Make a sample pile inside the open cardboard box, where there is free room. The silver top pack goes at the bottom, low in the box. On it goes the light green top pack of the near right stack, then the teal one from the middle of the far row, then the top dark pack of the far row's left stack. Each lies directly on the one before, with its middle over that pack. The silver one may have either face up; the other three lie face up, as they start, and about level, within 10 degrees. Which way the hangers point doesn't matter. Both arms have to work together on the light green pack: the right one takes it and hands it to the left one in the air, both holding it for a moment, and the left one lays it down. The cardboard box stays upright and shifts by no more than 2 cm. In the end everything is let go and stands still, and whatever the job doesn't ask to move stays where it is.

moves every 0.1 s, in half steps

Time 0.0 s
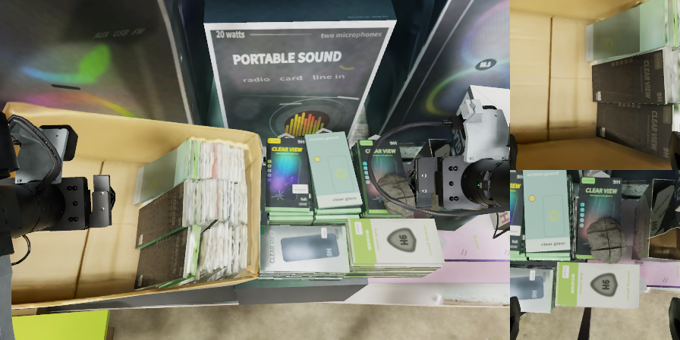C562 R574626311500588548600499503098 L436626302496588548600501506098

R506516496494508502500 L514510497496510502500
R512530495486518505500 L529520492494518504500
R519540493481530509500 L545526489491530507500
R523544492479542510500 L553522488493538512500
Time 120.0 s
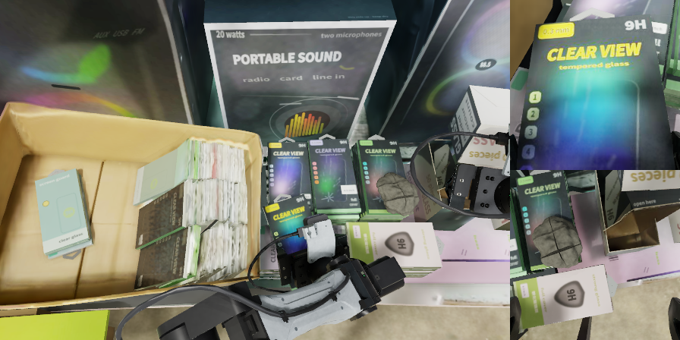C562 R595637311509588547598500480098 L525689304470564571594507533097

L478504494506504494500
L478504494506504494500
L478506494506502494500
L478506496506502494500
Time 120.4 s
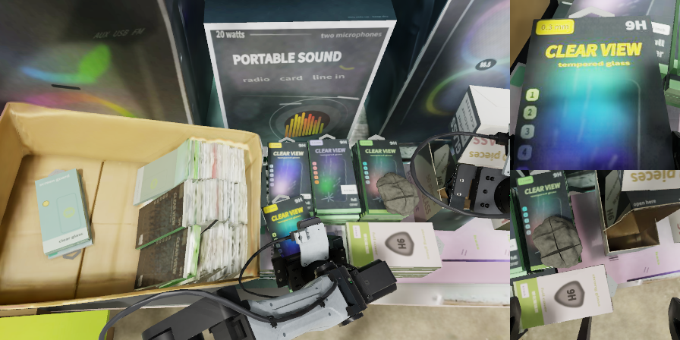C562 R595637311509588547598500480098 L524690303475564573594499533097

L484504497
L490500497
L492498499
L492498499
L492498499
L492498499
L492498499
L492498499
L492498499
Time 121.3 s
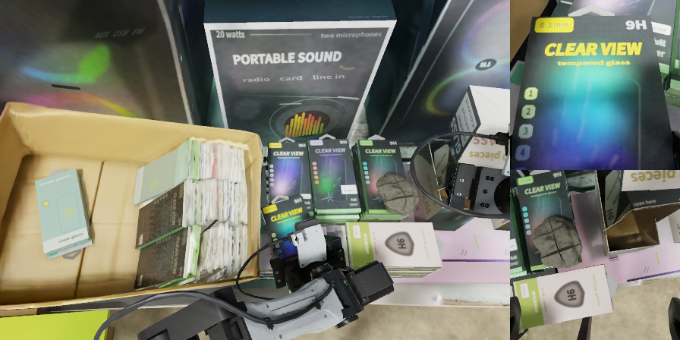C562 R595637311509588547598500480098 L524690303477564574595497533098

L492498499
L492500499
L494500500
L494500500
L496500498
L496500498
L496500500
L496500500
L496500498
L496500498
L496500500
L496500498
L496500498
L496500498
L496500498
L496500498
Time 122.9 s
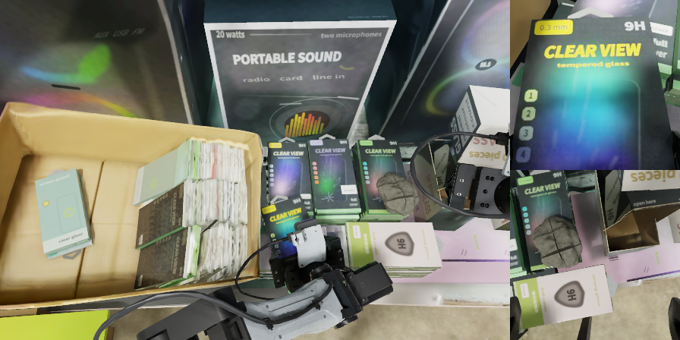C562 R595637311509588547598500480098 L523690303476563574595498532098

hold
hold
hold
hold
hold
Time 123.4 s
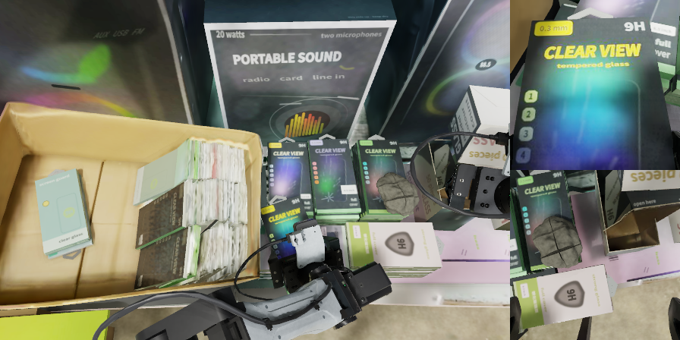C562 R595637311509588547598500480098 L523690303476563574595499532098

L500500500500500498486
L500500500500500498486
L500500500500500498487
L502500500498500498487
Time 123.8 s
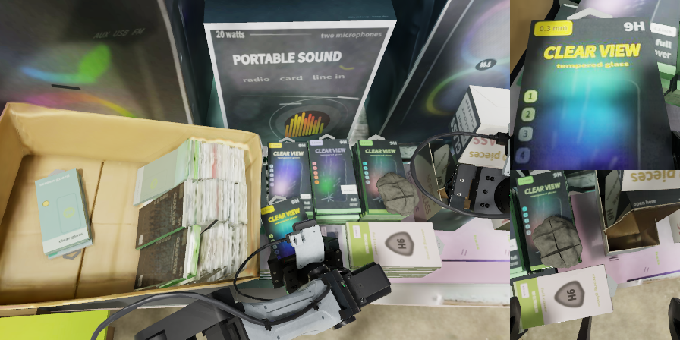C562 R595637311509588547598500480098 L522690303476563574595498532097

L506494500498500500487
L508488501
L522470500
L534450501
L548418502503500492490
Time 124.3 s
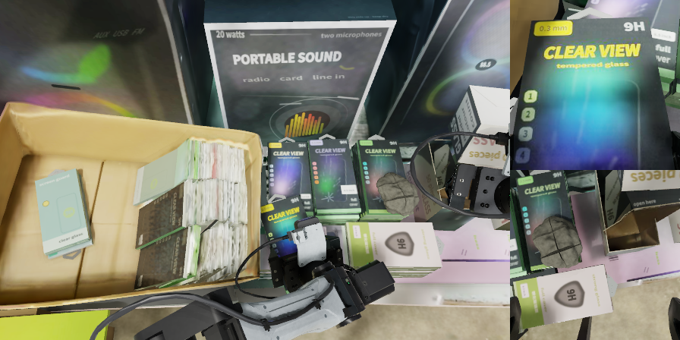C562 R595637311509588547598500480098 L523686303473563573595503532097

L554398498503500488490
L546422499505500486490
L534452503505498486490
L518478501503498490490
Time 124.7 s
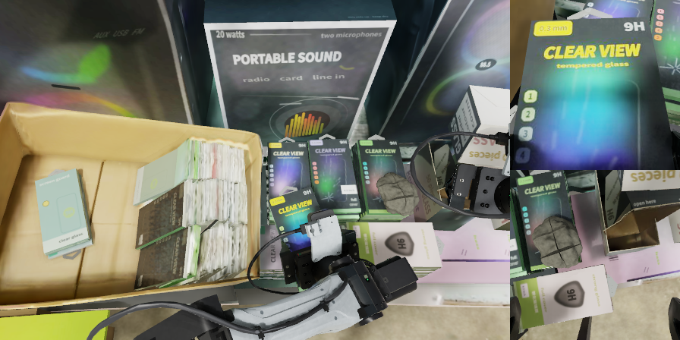C562 R595637311509588547598500480098 L527676303475563574595501532097

L514486501503498492490
L516486501503498492490
L516486501502498494490
L516486501502498494490
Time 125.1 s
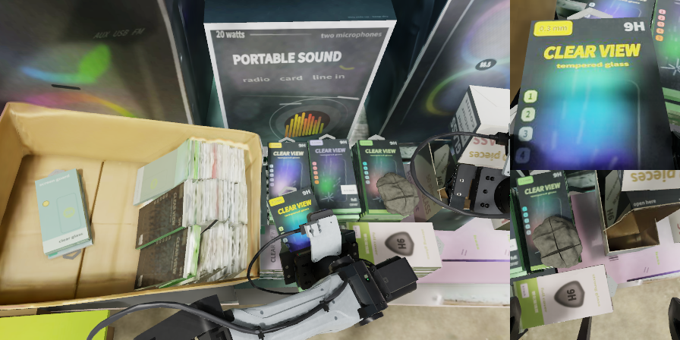C562 R595637311509588547598500480098 L527676302475563574595500532096

L518486503502500494490
L518488503502500494490
L518488503502500494490
L516488501502500494490
L516488501502500494490
L516488501
L516488501
L516488501
L516488501
L516488501
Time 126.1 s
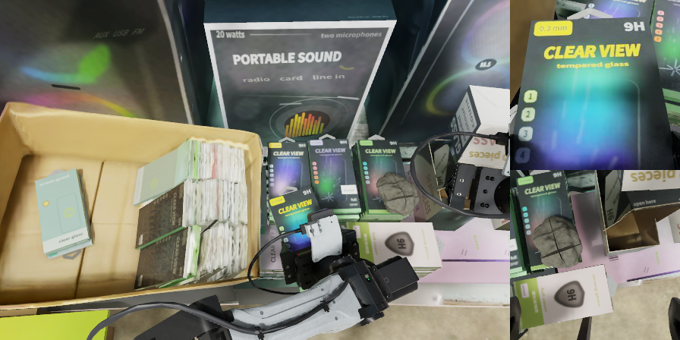C562 R595637311509588547598500480098 L528675302475563574595499532096

L514490503
L510494503
L504500502
hold
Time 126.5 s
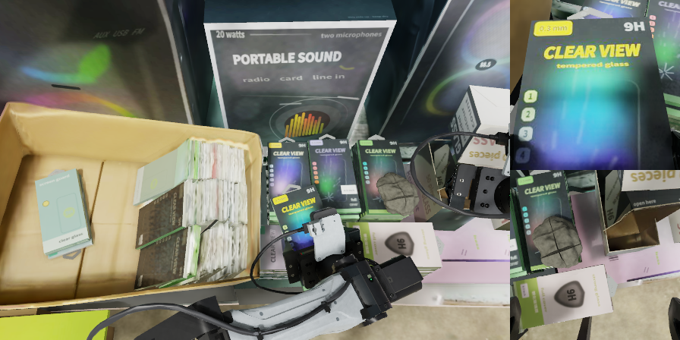C562 R595637311509588547598500480098 L529674303477563574595497532096

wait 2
L500470502496498498490
L496438504492496495490
L488406505488494495490
L476386502484496495490
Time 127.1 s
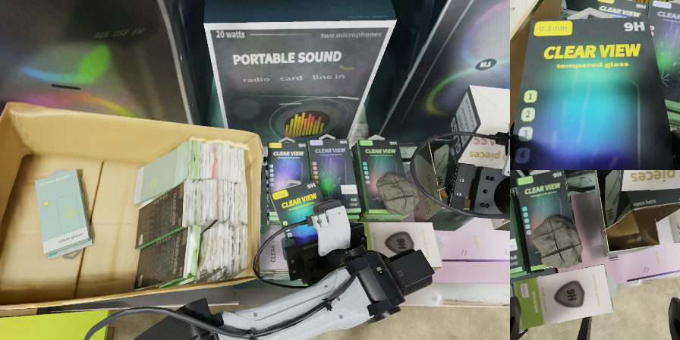C562 R595637311509588547598500480098 L528664302474565571594503533096

L451410510486494493490
L431444513488496493490
L419478510488498501490
L409504507487502507490
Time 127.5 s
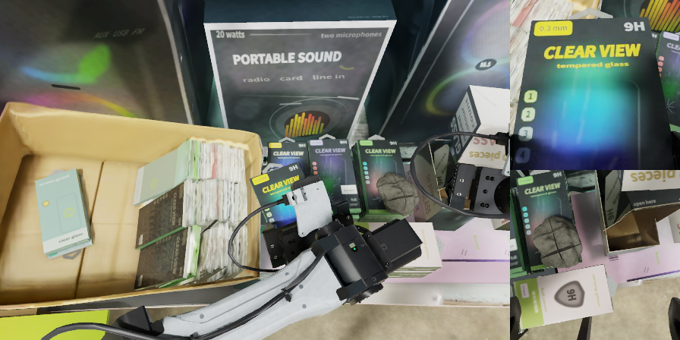C562 R595637311509588547598500480098 L518652305474568569593498537096

L407516509487504507490
L407516511489506507490
L405514511489506507490
L407514511491506507490
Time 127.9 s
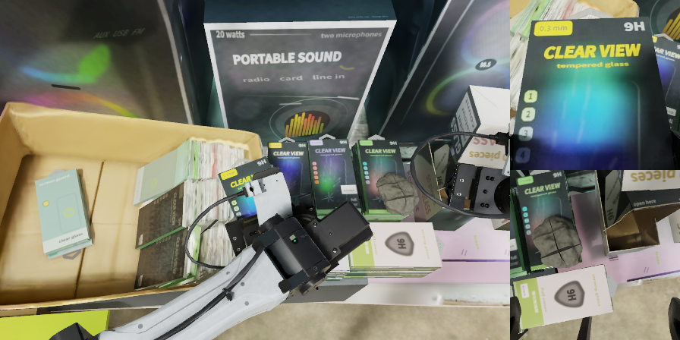C562 R595637311509588547598500480098 L503652308474569568592498538096

L407518509489508509490
L407520509489508509490
L409520509489510509490
L411522509489510509490
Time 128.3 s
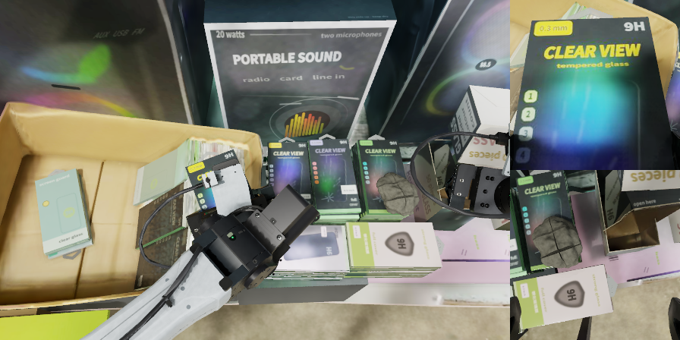C562 R595637311509588547598500480098 L488651311473568568592497539096

L411524507489510509490
L413524507487510509490
L415524506487512507490
L419526508487512507490
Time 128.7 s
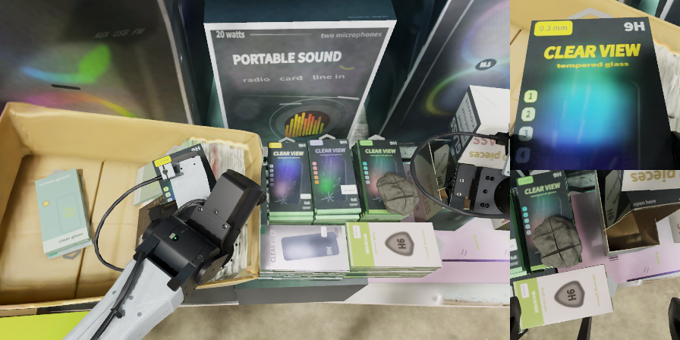C562 R595637311509588547598500480098 L473651314472568568592498540096

L419528506488514505490
L423528508488514505490
L425528506488516505490
L427528509488516503490
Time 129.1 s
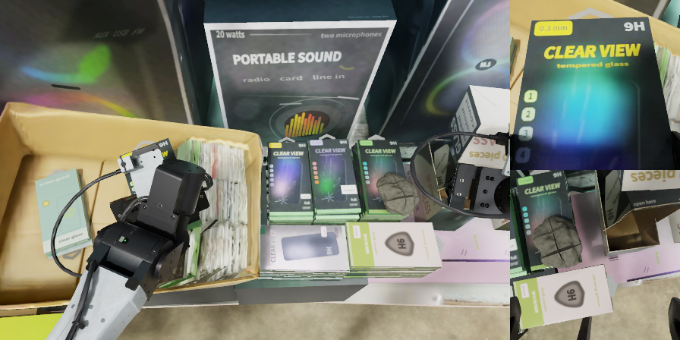C562 R595637311509588547598500480098 L457650317470568567591499541096

L429528509488516503490
L431530511488518501490
L433530511490518501490
L433532511490518499490
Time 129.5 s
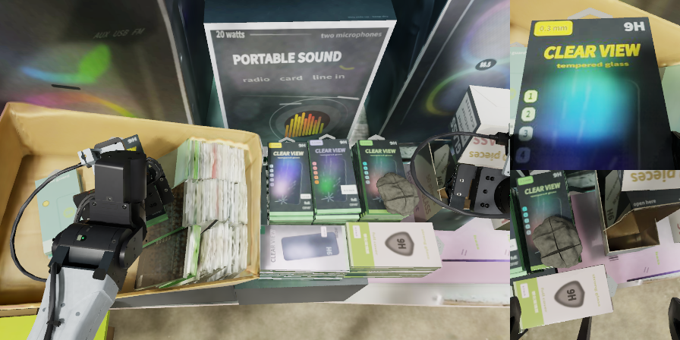C562 R595637311509588547598500480098 L442651319469568566591501542096

L439520515492518499490
L442510522496520500490
L444500530498520500490
L462496529500518498490
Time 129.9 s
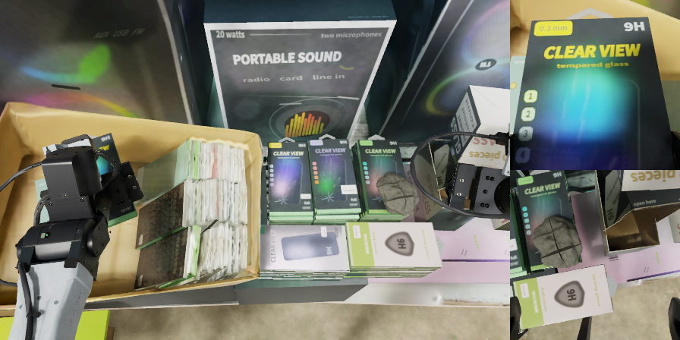C562 R595637311509588547598500480098 L429651321468569565591503542096

L458494531502518498490
L445496532502516498490
L431500531502514498490
L454502527500516498490
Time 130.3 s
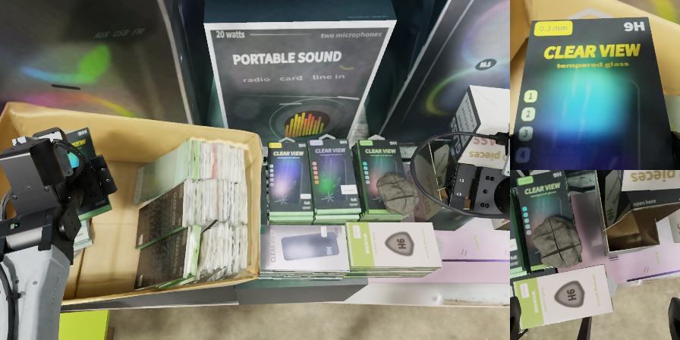C562 R595637311509588547598500480098 L417651324468569565591503542096

L458508525502518498490
L450514528502516498490
L432522527502514498490
L456518523502514498490
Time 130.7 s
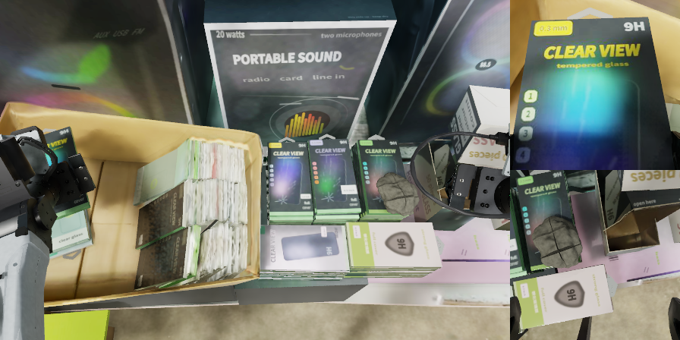C562 R595637311509588547598500480098 L407654326468569565591503541096

L473534514500516496490
L481552509500516494490
L474578502497512492490
L485586493491512489490
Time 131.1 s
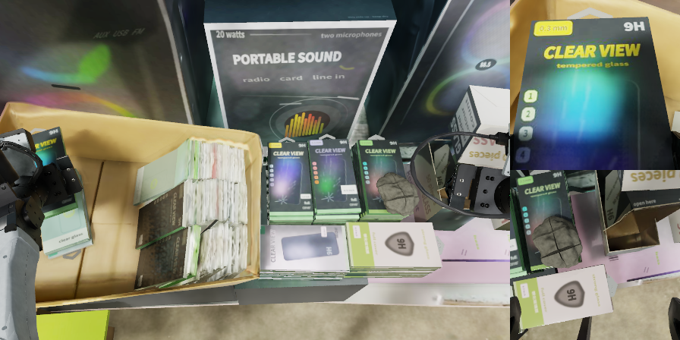C562 R595637311509588547598500480098 L400658327469568566592503540096

L487598491491512489490
L482596495495512492490
L477606492495512492490
L487598489493512489490
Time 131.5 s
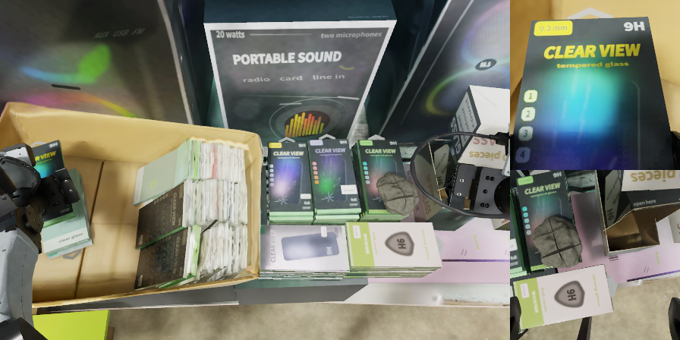C562 R595637311509588547598500480098 L394669326469569565592503540096

L493598489495512492490
L496600494497512492490
L497614490495512492490
L505596486493510489490
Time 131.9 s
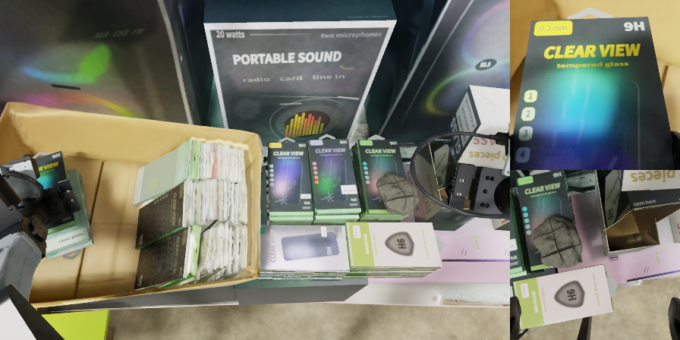C562 R595637311509588547598500480098 L390681326470570565592504539096

L513590485495510490490
L515584491499510492490
L515588489497510490490
L519590483493510487490
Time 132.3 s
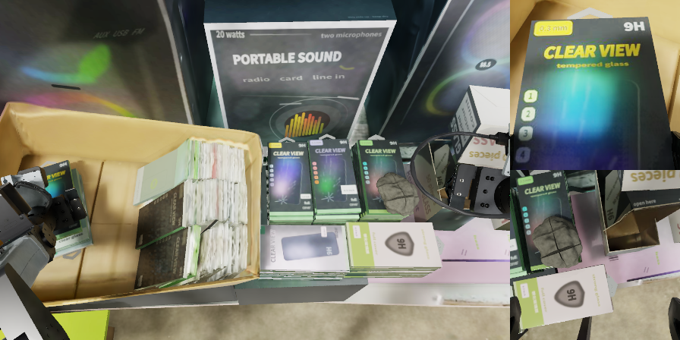C562 R595637311509588547598500480098 L390690327470570565592503538096

L519570483497508490490
L519554487499508492490
L519544485497508492490
L519536487497508492490
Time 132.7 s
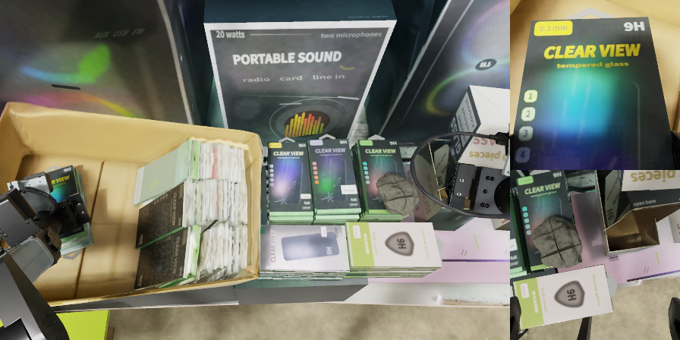C562 R595637311509588547598500480098 L390694326470570565592503538096

L517532487497508492514
L517532487497508492500
L517532487499508492500
L517532487499508492500
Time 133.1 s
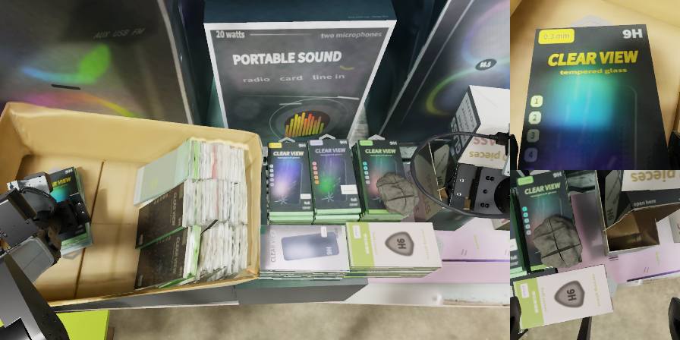C562 R595637311509588547598500480098 L389694327470569566592503538097

L519532487497508492500
L519534485497508490500
L519534485497508490500
L519534485497508490500
L517518489497508492500
L513502493499508492500
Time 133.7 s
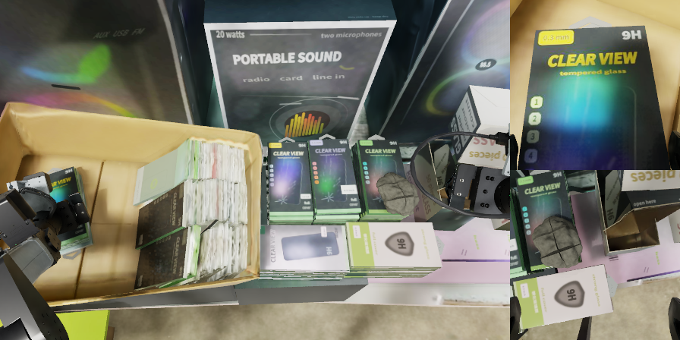C562 R595637311509588547598500480098 L390694326471570566593502538097

L508480501500508496500
L499450510506506500500
L497426512506506500500
L495402514510506503500
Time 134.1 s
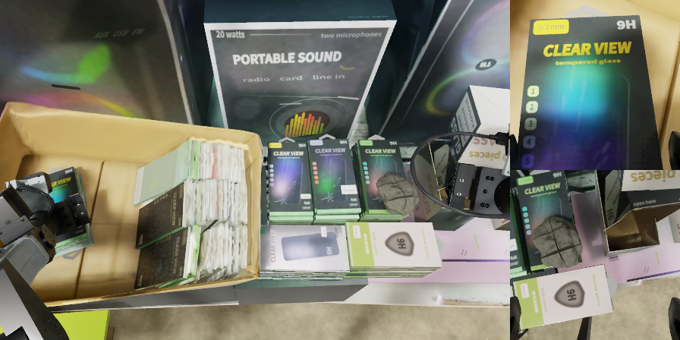C562 R595637311509588547598500480098 L391692325474573563593501537097

L495420516512504505500
L497450512510504505500
L504486504
L506496500
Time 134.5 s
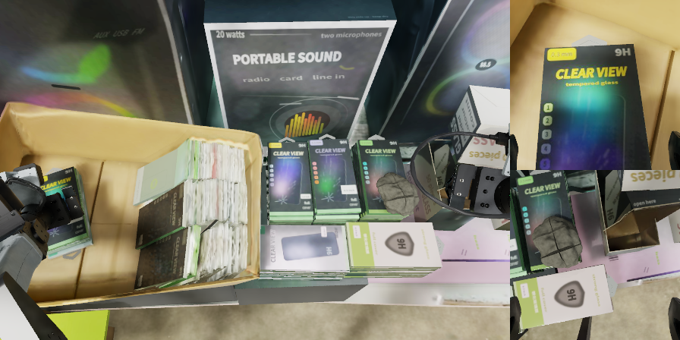C562 R595637311509588547598500480098 L390685326473571565593502537097

L506496500
L506496500
L506496500
L506496500
L508498501
L508498499
L506500498
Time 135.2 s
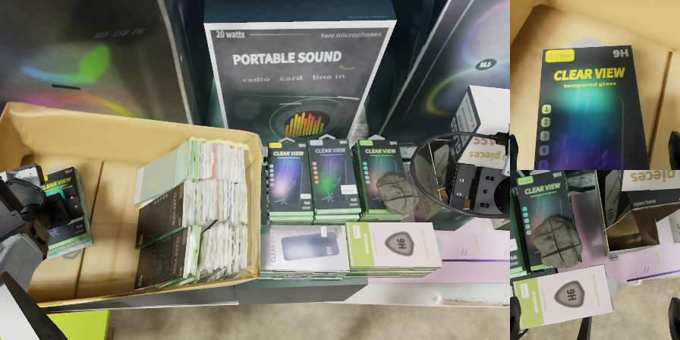C562 R595637311509588547598500480098 L390685326473571566593502536097

L504498498
L504498498
L504498498
L504498498
L504498498
L504498498
L502496498
hold
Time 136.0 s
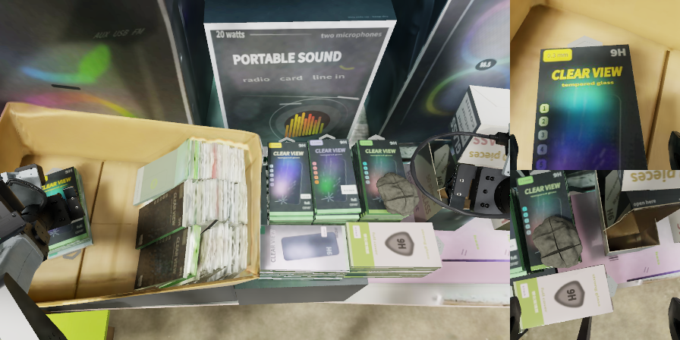C562 R595637311509588547598500480098 L391685326474570566594501535097

hold
hold
hold
L502468502
L506434504502498502500
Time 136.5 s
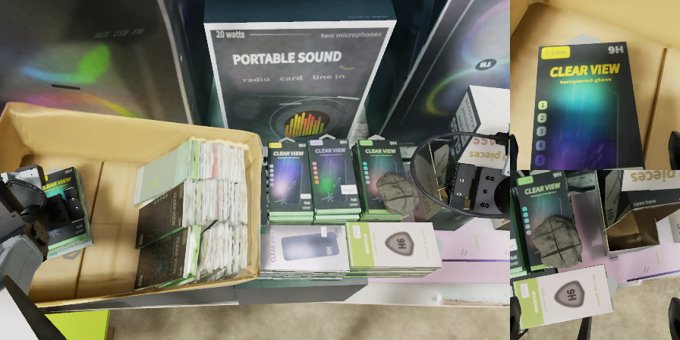C562 R595637311509588547598500480098 L392685325475572565594501535097

L508396507
L503368514508496507500
L507362513508496507500
L511368511508496507500
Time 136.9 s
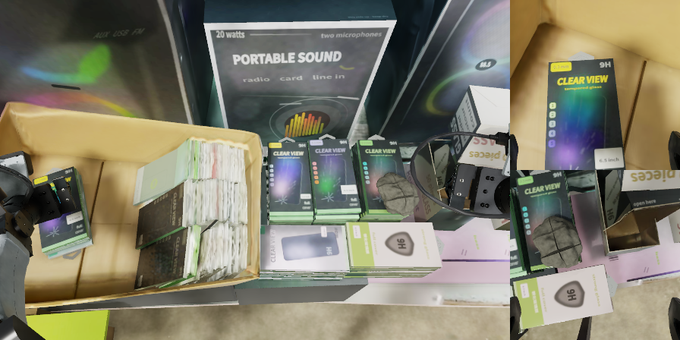C562 R595637311509588547598500480098 L395668324475572565594501534097

L512374507506496504500
L512374507506494504500
L503414508506494504500
L497456510506496504500
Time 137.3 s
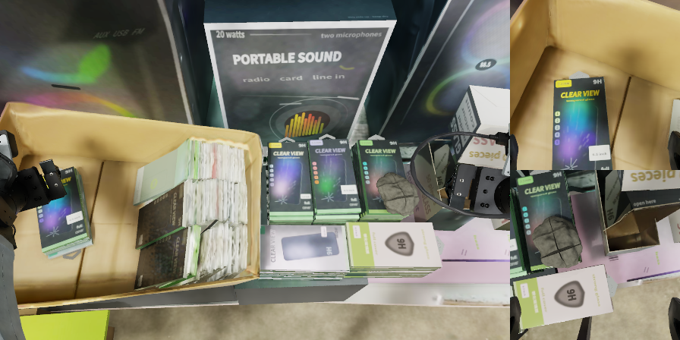C562 R595637311509588547598500480098 L397652323475570567594501534097

L496494506500496500500
L496504506
L494504506
L494504504
L494504504
L496504506
L496504506
L496504504
L494504504
L494504504
L496504504
L496504506
L496504506
L494504504
L494504504
L494504504
L496504506
L496504506
L496504504
L496504506
L496504506
L496504506
L496504506
L496504506
L496504506
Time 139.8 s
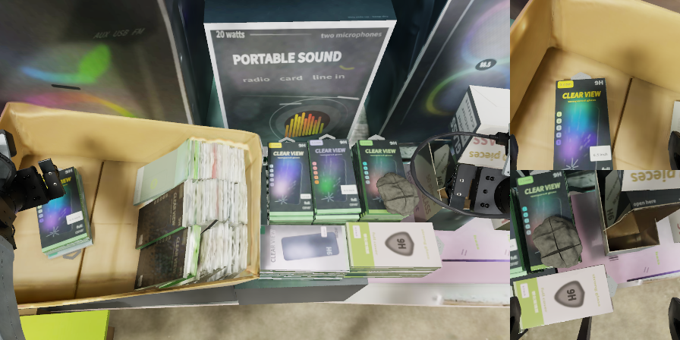C562 R595637311509588547598500480098 L397652323474570567594501535097

L498502506
L500498506
L500494504
L500494502
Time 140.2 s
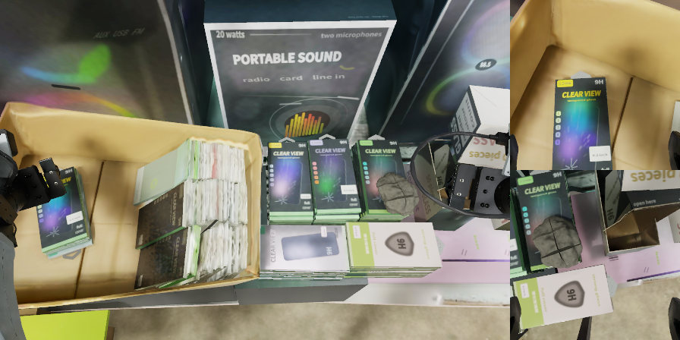C562 R595637311509588547598500480098 L397652324474570566593501536097

L500494502
L500494502
L500494502
L500496502
L500496502
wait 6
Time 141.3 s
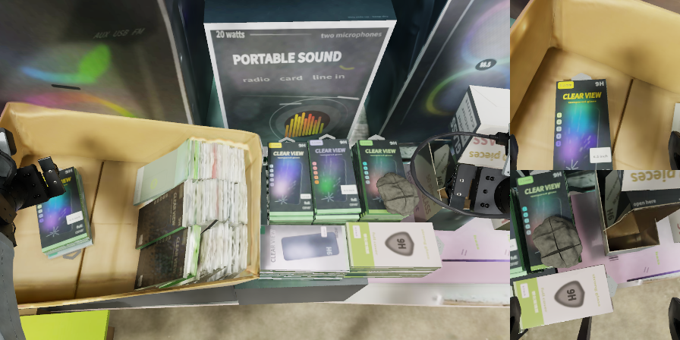C562 R595637311509588547598500480098 L397652324473570566593501536097

hold
hold
hold
hold
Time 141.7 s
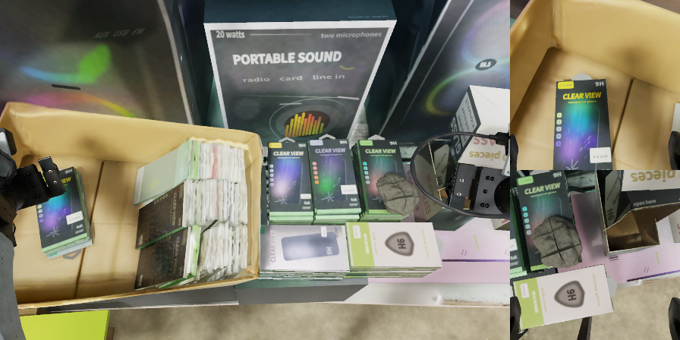C562 R595637311509588547598500480098 L397652324473570566593501536097

done
